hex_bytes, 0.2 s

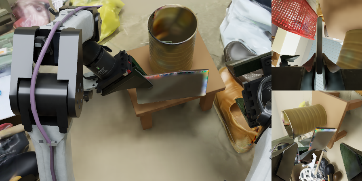R 215 640 367, -6 59 80, 34 77 -54, 87. L 23 732 416, 64 74 -22, -4 31 95, 10. Camera 996, 0 88 48, 100 0 0

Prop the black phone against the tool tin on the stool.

8268097FA7F281781D0007CA8688367DF85B826FFF
